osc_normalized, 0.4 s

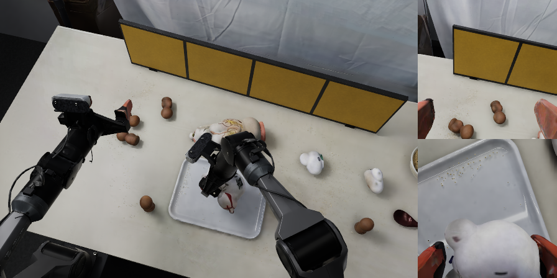R 305 15 86, -1 19 -98, 95 -32 -7, 84. L 350 295 268, 93 1 -37, 7 -99 14, 94. Camera -8 -48 985, 42 11 -90, 26 -97 0

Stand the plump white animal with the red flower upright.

[0.219, 0.035, 0.142, 0.323, 0.186, -0.573, -0.56, 0.204, -0.381, -0.055, -0.215, -0.071, -0.324, -0.81]
